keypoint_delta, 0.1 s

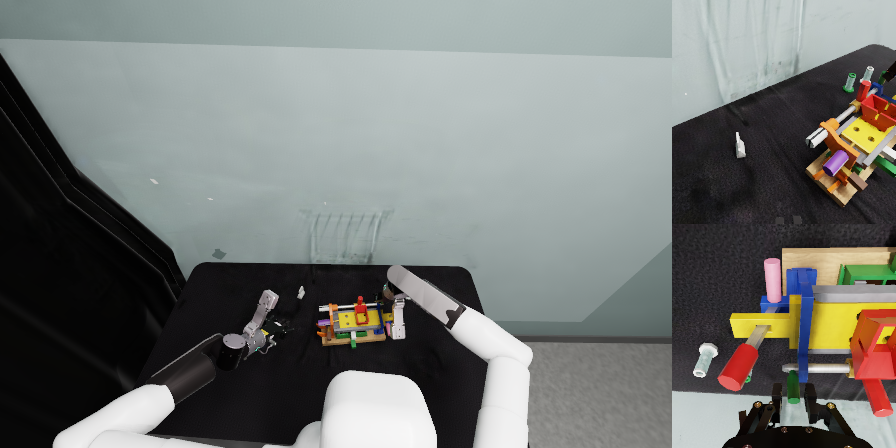R 198 1041 642, -4 94 33, -99 -1 -11, 21. L -143 1025 540, 44 60 67, 83 1 -56, 8. Camera 1197, 2 71 70, 100 -3 0

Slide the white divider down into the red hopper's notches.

R505482496494502496494498499 L506521527493496510499496504
